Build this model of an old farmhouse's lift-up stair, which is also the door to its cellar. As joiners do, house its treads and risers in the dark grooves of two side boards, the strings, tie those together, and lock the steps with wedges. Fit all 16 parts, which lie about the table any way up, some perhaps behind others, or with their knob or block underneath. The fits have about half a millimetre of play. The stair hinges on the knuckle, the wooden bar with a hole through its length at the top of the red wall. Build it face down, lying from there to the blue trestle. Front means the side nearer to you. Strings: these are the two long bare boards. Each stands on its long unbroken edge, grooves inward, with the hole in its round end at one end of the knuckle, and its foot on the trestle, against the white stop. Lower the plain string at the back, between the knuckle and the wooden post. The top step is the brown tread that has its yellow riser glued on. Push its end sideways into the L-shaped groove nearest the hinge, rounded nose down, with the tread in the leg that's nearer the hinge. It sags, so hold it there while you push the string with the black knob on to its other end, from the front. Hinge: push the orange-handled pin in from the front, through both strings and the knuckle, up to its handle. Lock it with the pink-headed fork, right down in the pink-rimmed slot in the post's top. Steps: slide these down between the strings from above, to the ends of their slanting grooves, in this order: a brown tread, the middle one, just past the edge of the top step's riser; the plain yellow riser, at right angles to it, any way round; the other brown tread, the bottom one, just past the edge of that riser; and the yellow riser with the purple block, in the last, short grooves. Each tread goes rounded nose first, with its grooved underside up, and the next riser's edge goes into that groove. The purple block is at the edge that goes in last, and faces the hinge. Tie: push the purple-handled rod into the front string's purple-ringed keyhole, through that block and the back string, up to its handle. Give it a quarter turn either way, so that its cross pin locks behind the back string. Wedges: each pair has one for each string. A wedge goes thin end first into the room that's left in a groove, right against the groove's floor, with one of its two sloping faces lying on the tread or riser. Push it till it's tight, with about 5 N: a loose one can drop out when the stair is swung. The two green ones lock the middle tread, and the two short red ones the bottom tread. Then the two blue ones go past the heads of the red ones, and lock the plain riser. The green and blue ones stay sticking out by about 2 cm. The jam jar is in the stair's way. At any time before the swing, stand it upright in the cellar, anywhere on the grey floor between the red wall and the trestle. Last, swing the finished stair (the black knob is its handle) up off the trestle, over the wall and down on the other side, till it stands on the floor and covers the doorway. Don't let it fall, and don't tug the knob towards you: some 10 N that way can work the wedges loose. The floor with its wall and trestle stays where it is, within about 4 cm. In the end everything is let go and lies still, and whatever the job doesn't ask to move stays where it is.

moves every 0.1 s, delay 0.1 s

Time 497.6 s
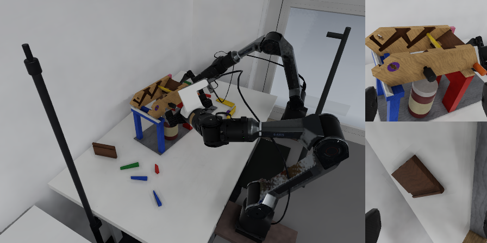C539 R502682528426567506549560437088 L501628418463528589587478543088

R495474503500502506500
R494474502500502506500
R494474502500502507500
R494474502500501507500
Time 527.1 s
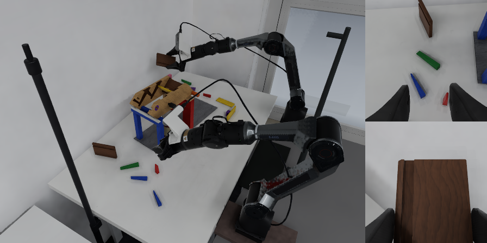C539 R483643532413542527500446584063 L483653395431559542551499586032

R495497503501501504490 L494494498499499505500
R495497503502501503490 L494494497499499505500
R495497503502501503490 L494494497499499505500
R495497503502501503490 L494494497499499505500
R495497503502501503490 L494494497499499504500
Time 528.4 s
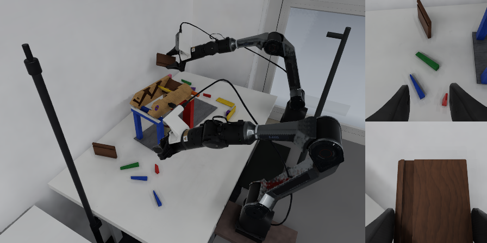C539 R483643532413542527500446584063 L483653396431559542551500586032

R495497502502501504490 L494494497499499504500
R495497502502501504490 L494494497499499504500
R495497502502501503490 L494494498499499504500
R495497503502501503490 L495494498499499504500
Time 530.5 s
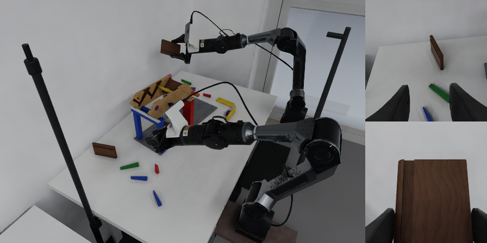C539 R490623526406518529508430571063 L476645399417538541547509588032

R509465480514494514490 L505469527508513517500
R511466478515494514490 L511470533509516516500
R511470479514494514490 L513472534509516515500
R512469477514494514490 L519474536509517513500
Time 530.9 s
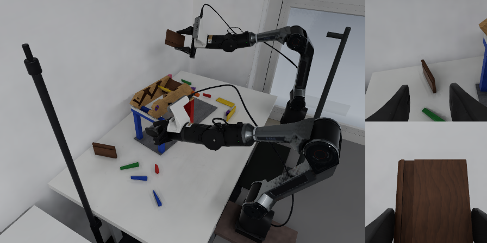C539 R494613522404505526512423562063 L476640404418527550554509584032

R514470475513493515490 L523476537508519511500
R513473475512493514490 L524478535508518509500
R515475473513493514490 L528481535508520508500
R517477471513493513490 L531484535508521507500
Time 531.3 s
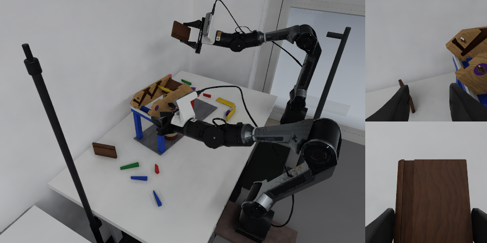C539 R501602515403490521520418553063 L481636413424518563565509576032

R516481471512493512490 L531486532508520506500
R514490466513491510490 L536488532508521504500
R513500462515489507490 L539490532508522502500
R508507465513490505490 L536491528507520501500
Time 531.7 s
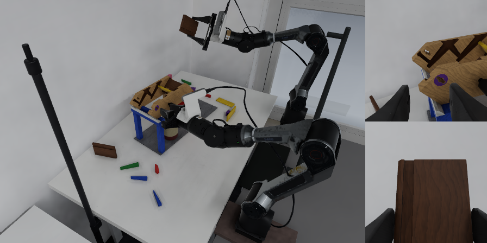C539 R509594507403477512525414543063 L488635422436512576577506564032

R504518465513489501490 L537494526506520500500
R501527464512489498490 L540496524505520499500
R499531466511489496490 L539498522505520498500
R497537467511489495490 L540500520504520497500
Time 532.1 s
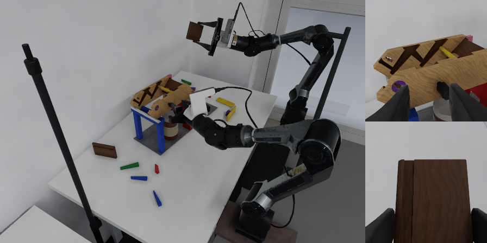C539 R514598495403477497521407530063 L499635429452511587588502548032

R496541467510489494490 L541502518503520496500
R496542469509489493490 L541504517503519496500
R497544469509489492490 L541508514502519494500
R499544469509489492490 L541510512501518493500
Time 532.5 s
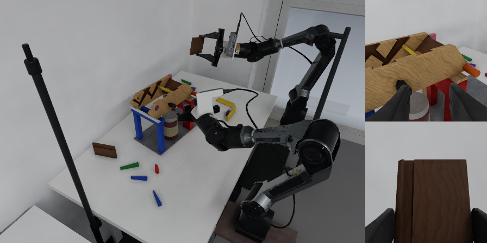C539 R516608486402486486511402519063 L510637434469512594595498532032

R499544470508489492490 L540511511500518492500
R501545470508489491490 L541513509500517492500
R502547470507488491490 L541514507499517491500
R503547471507488491490 L540514505499516491500
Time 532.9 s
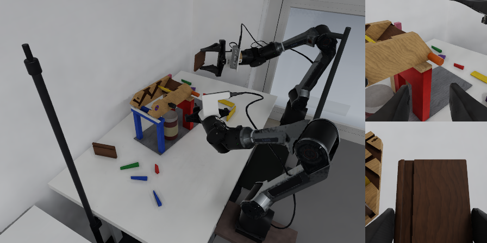C539 R519617479403496477502400509063 L520642436484517597598493518032

R505548471507488491490 L540519504498516490500
R507547472507488491490 L539523502498515490500
R508545473506489491490 L537524501497513490500
R504535479503491493490 L528516501499510493500
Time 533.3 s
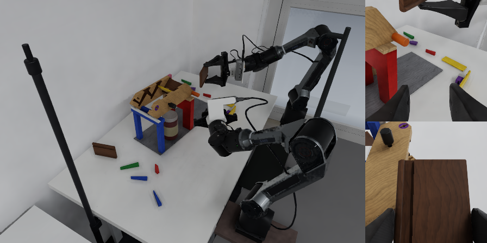C539 R523630470406508466493400495063 L532650436501524597599484503032

R504532482501492493490 L520508505501507495500
R503530485500493493490 L514503508502505496500
R504530485500493493490 L511500509503503497500
R503528486499493494490 L508499509503502498500
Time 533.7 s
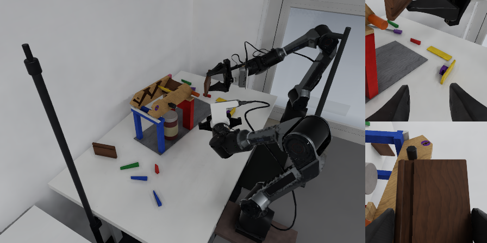C539 R526635467409514461489401489063 L536654437507526596598480498032

R502526487499494494490 L506498508503501498500
R500523488498495495490 L505498506503501498500
R500522489498495495490 L505497506503501499500
R499522490498496495490 L505497506503502499500
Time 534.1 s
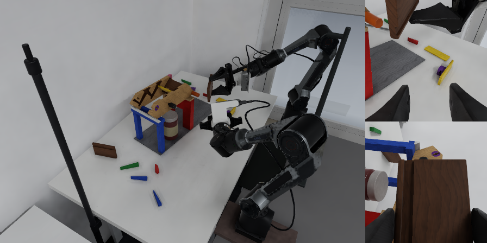C539 R528638465411517458488402486063 L537655439507526596598479498032

R500523490498496494490 L505497506503502499500
R500522491498496494490 L504496506503502499500
R498520493497497495490 L504493505504501499500
R497518494496497495490 L503492504504501500500
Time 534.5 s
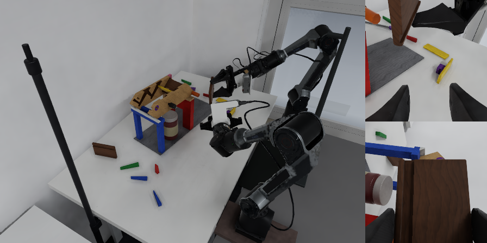C539 R530640463412519456487402483063 L537656440508527596598478498032

R496517495496498495490 L503491503504501500500
R496517495496498495490 L504491502504502500500
R495516495495498495490 L504491502504502500500
R495516495495498495490 L504491502504502500500
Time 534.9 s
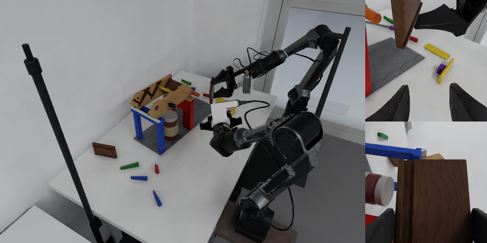C539 R530640463412519456487402482063 L537656440508527596598478498032

R495516496495498495490 L504491502504502500500
R495516496495499495490 L504491502504502500500
R495516495495499495490 L504491502504502500500
R495516495495499495490 L504491502504502500500
R495516496495499495490 L503492502503501500500
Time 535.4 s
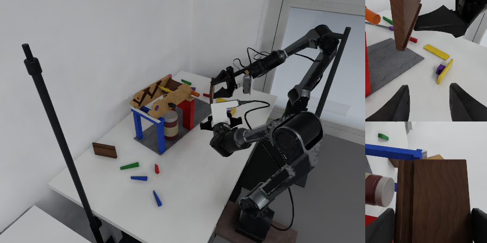C539 R530640463413520455487402482063 L538656440508526596598478498032

R495516497495499495490 L502494502
R495516497495499495490 L501496501
R495516497495499495490 L501497501
R495516497495499495490 L501498500
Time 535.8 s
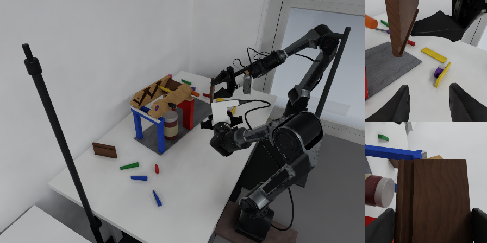C539 R530640462413520455487402482063 L538655440509525597597478497032

R495516497495499495490 L501498500
R495515497496499496490 L501498500
R496512499497500496490 L501498500
R497507500 L501498500
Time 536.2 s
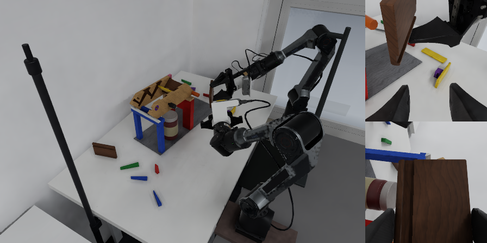C539 R529643462414521454485402485063 L538655441509524597597478497032

R498504500 L501498500
R498504500 L501498500
R498504500
R498504500
R498504500
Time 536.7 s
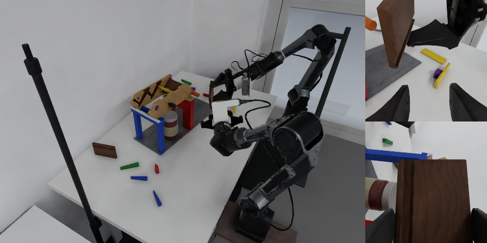C539 R529643462414521454484402485063 L538654441509524597597478496032

R499503500
R499501499
hold
hold
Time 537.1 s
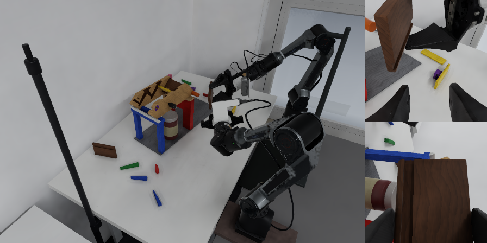C539 R529644462414522454483402486063 L538654441509524597597478496032

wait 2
R507510494502496498490 L500501503
R513517490504494497490 L500502506
R516522487506493496490 L499502507
R516522487507493496490 L498503508
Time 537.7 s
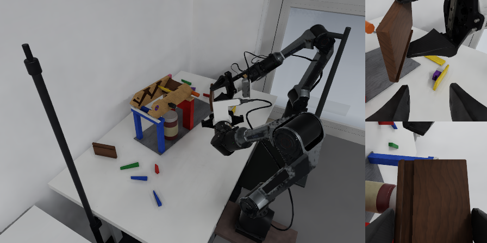C539 R531648460416525452481403484063 L539654442509523597598479496032

R511514491505494498490 L498504505
R509512493505495498490 L498504503
R509512493505495498490 L498503502
R511513492505495498490 L498502502
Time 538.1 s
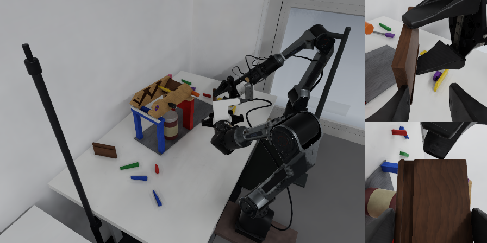C539 R533650458418528450479404481063 L539654443509523597598479496032

R512514491505494498490 L498502502
R513515490505494498490 L498501502
R514515489506493498490 L499499502
R514515488506492498490 L499498502
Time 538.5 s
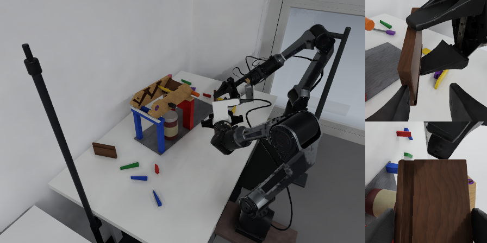C539 R534652458419529450478405480063 L539655442509525596598478497032

R514515488506492498490 L499498502
R513513488505493498490 L499497502
R512512488505493498490 L499496503
R512511489505493499490 L499495503
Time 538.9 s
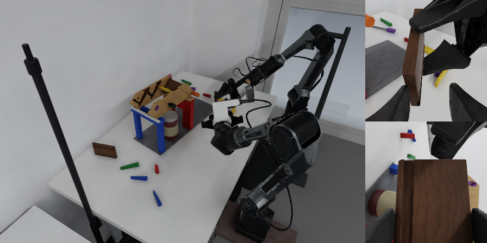C539 R535653458419531449477405479063 L539656442508526596598478497032

R511510489505493499490 L499495503
R511510489504494499490 L499495503
R511510489504494499490 L499494503
R511509489504494499490 L499494503
R511509489505493499490 L499494503
R511509489505493499490 L499494503
R510509489504494499490 L499494503
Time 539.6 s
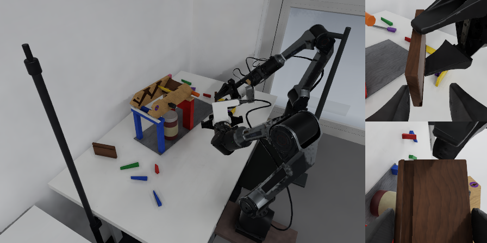C539 R535653458420531449477405479063 L539656442508526596598478498032

R510508489504494500490 L500494503
R510508489504494500490 L499494503
R510508489505493500490 L499494503
R510508488505493500490 L500494502
R510508488504493500490 L500493502
R510507489504494500490 L500493502
R510507489504494500490 L499493502
R510508488504493500490 L499493502
R510508488504493500490 L500493502
R510507488504493500490 L500493502
R510507488504493500490 L500494502
R510508488504494500490 L500493502
R510507488504494500490 L500493502
R510508488504493500490 L500493502
R510508488504493500490 L500493502
R510508488504493500490 L499493502
R510508488504493500490 L500494502
R510508488504493500490 L500494502
R510507488504493500490 L500494502
R510507488504494500490 L500494502
R509507489504494500490 L500494502
R509507489504494500490 L499494502
R509507489504494500490 L500494502
R509507489504494500490 L500494502
R509507489504494500490 L500494502
R509507489504494500490 L500494502
R509507489504494500490 L500494502
R510507489504494500490 L500495502
R509507489504494500490 L500495502
R509507489504494500490 L500495502
R510507489504494500490 L500495502
R509507489504494500490 L500495502
R509508489504494500490 L500495502
R509508489504494500490 L500495502
R510508489504494500490 L500495502
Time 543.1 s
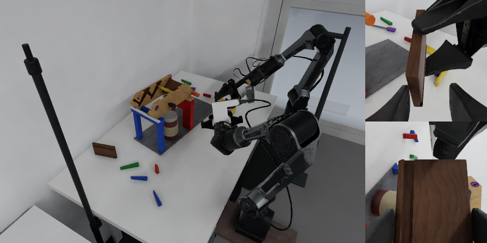C539 R535654458420531449477405478063 L539657442508526596597478497032

R510508489504494500490 L500495502
R509508489504494500490 L500495501
R510508489503494499490 L500495501
R510508488503494499490 L500496501
R510508489503494499490 L500496501
R510508489503494499490 L500496501
R510508488503494499490 L500496501
R510508488503494499490 L500496501
R510508489504494499490 L500496501
R510508489504494499490 L500496501
R509508489504494499490 L500496501
R509509488504494499490 L500496501
R510509488504494499490 L500496501
R510509489504494499490 L499496507501502500500
R509509489504494499490 L498495512
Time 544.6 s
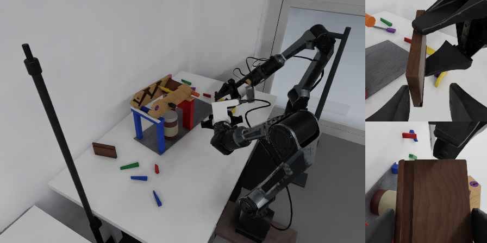C539 R535653459419531450477405478063 L538656443509526596597478497032

R510508488504493499490 L498494515501503501500
R511508485503492500490 L499494512501503501500
R511507481503491500490 L500493511501503501500
R512506479503490501490 L501492511501503501500
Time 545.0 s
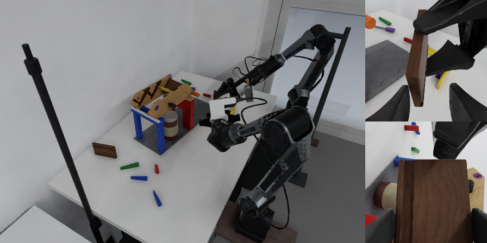C539 R535654461418532453475406479063 L537657445510527596597477496032

R513506477503489501490 L501492511502503501500
R514506475503488501490 L502491512502504501500
R514506473503488501490 L503491513502504502500
R515506471503487501490 L503490511502503501500
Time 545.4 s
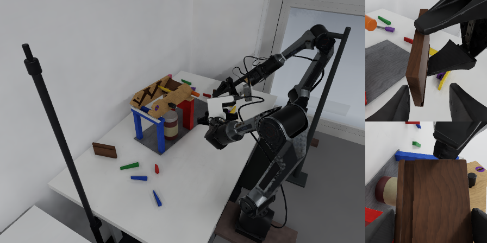C539 R534654464417533456473406480063 L536657448512528595597477495032

R516505469503486501490 L505490508503503501500
R516504467503485502490 L506489507503503501500
R516504467503485502490 L506489506503503501500
R516504467503485502490 L506489506503503501500
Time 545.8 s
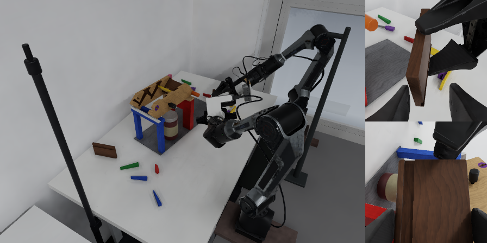C539 R534655465416534457473406480063 L535657449512529595597477495032

R517504467503484502490 L506488506503503502500
R517504466503484502490 L507488505504503502500
R517504466503485502490 L507488505504502501500
R517504466503484502490 L507488505504502501500
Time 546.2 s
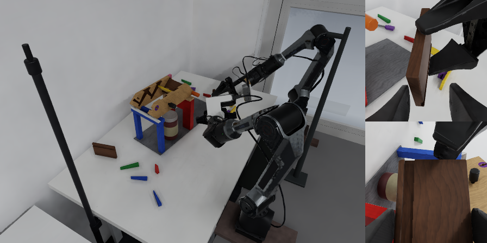C539 R534655465416534457472406480063 L535658449512529595597477495032

R517504466503484502490 L507488505504503502500
R517504466503484502490 L507488505504503502500
R517503466503484502490 L507489505504503502500
R517504466503484502490 L507488505504503502500
R517504466503484502490 L507488505504503502500
R517503466503484502490 L507488505504503502500
R517504466503484502490 L507489505504503502500
R517504466503485502490 L507488505504503502500
R517504466503484502490 L507488505504503502500
R517504466503484502490 L507488505504503502500
R517504466503484502490 L507488505504503501500
R517503466503484502490 L507489505504503501500
R517504466503484502490 L507488505504503502500
R517504466503485502490 L507488505504503502500
R516503466503484502490 L507488505504503502500
R517504466503484502490 L507488505504503502500
R517504466503485502490 L507488505504503501500
R517503466503484502490 L507488505504503502500
R517503466503484502490 L507488505504503502500
R517504466503484502490 L507488505504503502500
R517504466503484502490 L506488508503503502500
R516503466503485502490 L506488511503504502500
R517503466503484502490 L505487513503504502500
R517503465503484502490 L505486515503505502500
R511502480502490502490 L505497509500503500500
R504502492501496501490 L502509504496501499500
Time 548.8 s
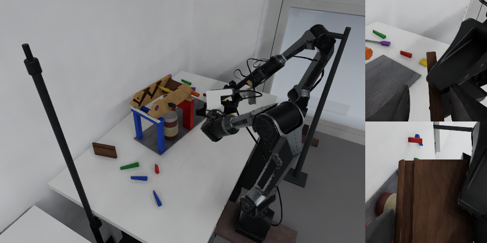C539 R537655458421534449476406476063 L535652453515524596598481489032

R505502490502495501490 L503508502496500498500
R505501489502494501490 L503508500497500498500
R505501488502494501490 L503508500497500498500
R505501488502494501490 L503508499497500499500
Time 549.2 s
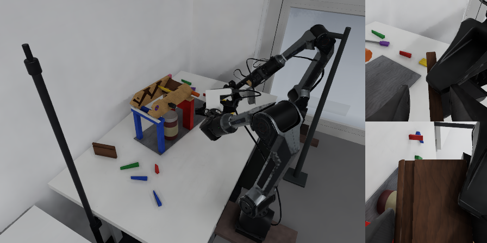C539 R537655458421534450475406476063 L535652454516524596597481488032

R505501488502494501490 L503508499497500499500
R505500488502494502490 L503507499497499499500
R505500488502494502490 L503507499497499499500
R505500488502494502490 L503508499497500499500
R505501488502494502490 L503508499497500499500
R505500488502494502490 L503507499497499499500
R505500488502494502490 L503507499497499499500
R505500488502494502490 L503507499497499499500
R505500488502494502490 L503507499497499499500
R505500488502494502490 L503507499497499499500
R505500488502494502490 L503507499497499499500
R505500488502494502490 L503507499496499499500
R505500488502494502490 L503507499496499499500
R505500488502494502490 L503507499497499499500
R505500488502494502490 L503507499497499499500
R505500488502494502490 L503507499497499499500
R505500488502494502490 L503507499497499499500
R505500488502494502490 L503508499497499499500
R505500488502494502490 L503507499497499499500
R505500488502494502490 L503507499497499499500
R505500488502494502490 L503507499497499499500
R505500488502494502490 L503507499497499499500
R505500488502494502490 L503507499497499499500
R505500488502494502490 L503507499497499499500
R505500488502494502490 L503507499497499499500
R505500488502494502490 L503507499497499499500
R505500488502494502490 L503507499497499499500
R505500488502494502490 L503507499497499499500
R505500488502494502490 L503507499497499499500
R505500488502494502490 L503507499497499499500
R505500488502494502490 L503507499497499499500
R505500488502494502490 L503507499497499499500
R505500488502494502490 L503507499497499499500
R505500488502494502490 L503507499497499499500
R505500488502494502490 L503507499497499499500
R505500488502494502490 L503507499497499499500
R505500488502494502490 L503507499497499499500
R505500488502494502490 L503507499497499499500
R505500488502494502490 L503507499497499499500
R505500488502494502490 L503507499497499499500
R505500487502494502490 L503507499497499499500
R505500488502494502490 L503507499497499499500
R505500488502494502490 L503507499497499499500
R505500488502494501490 L503508499497499499500
R505500487502494502490 L503507499497499499500
R505500488501494501490 L503507499497499499500
R505500488502494502490 L503507499497499499500
R505500488502494502490 L503507499497499499500
R505500488502494502490 L503508499496499499500
R505500488502494502490 L503507499497499499500
R505500487502494502490 L502507498497499499500
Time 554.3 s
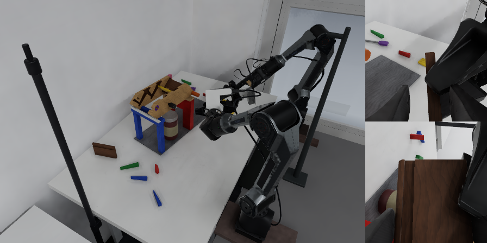C539 R537656459420534450475406476063 L535652455517524596597481488032

R505500487501494502490 L503507501497499499500
R505500487501494502490 L503508504497499499500
R505499487502494502490 L503508505497499499500
R505499487502493502490 L503509507497499499500
R505498485501493502490 L503509508
